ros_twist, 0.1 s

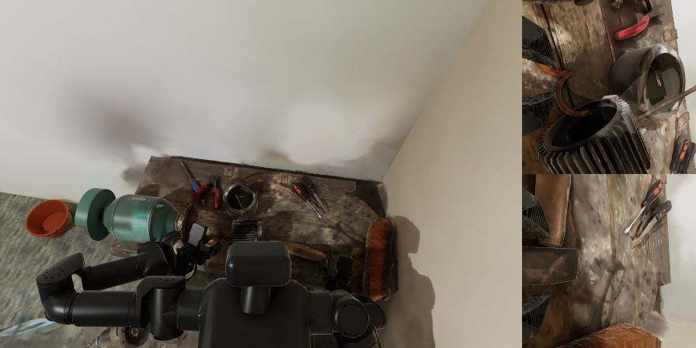R 248 -292 60, 71 -15 -69, -21 -98 -1, 64. L 318 190 79, 60 -28 -75, -43 -90 -1, 33. Camera -141 -29 1297, 54 3 -84, 3 -100 -1

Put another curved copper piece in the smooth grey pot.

right_twist: {linear: {x: 0.000, y: 0.000, z: 0.000}, angular: {x: 0.00, y: 0.00, z: 0.00}}
right_gripper: {position: 0.065}
left_twist: {linear: {x: 0.012, y: -0.009, z: 0.022}, angular: {x: 0.00, y: -0.02, z: -0.01}}
left_gripper: {position: 0.034}
